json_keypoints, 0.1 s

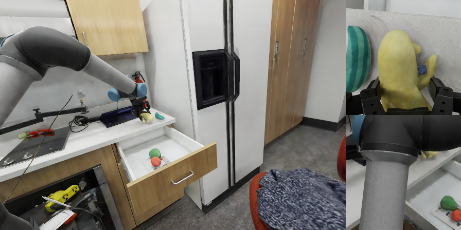R 689 414 49, 29 -4 -95, -95 7 -30, 59. Camera 190 -450 355, 63 71 -32, 71 -69 -13
{"arm": {"points": [653.7, 419.2, 163.9, 726.5, 411.2, 61.1, 651.6, 416.9, 37.7]}}

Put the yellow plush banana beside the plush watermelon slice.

{"arm": {"points": [654.2, 420.6, 156.8, 739.1, 410.6, 57.6, 639.0, 417.9, 26.7]}}
